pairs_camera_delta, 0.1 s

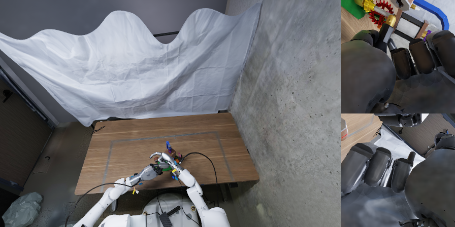R -128 324 1063, -94 32 10, 13 65 -75, 43, tips -73 -139 221, -72 -192 222, -31 -144 124, -10 -148 121, 4 -149 111. L -87 416 1173, 42 -10 90, 63 -68 -37, 16, tips -48 147 223, -46 173 224, -23 143 133, -4 147 129, 11 154 118. Camera 1311, -3 -66 -75

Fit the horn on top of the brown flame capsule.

R: position x=+32 y=+24 z=+14 rotation rx=+0.6 ry=-0.1 rz=+2.1 grip=+2 thumb thumb_x=+0 thumb_y=-1 thumb_z=+0 index index_x=+0 index_y=+1 index_z=+0 middle middle_x=+0 middle_y=+0 middle_z=+0 ring ring_x=+0 ring_y=+0 ring_z=+0 little little_x=+0 little_y=+0 little_z=+0 | L: position x=-2 y=-8 z=+7 rotation rx=-0.7 ry=+0.1 rz=-0.1 grip=-16 middle middle_x=+0 middle_y=+0 middle_z=+0 little little_x=+0 little_y=+0 little_z=+0
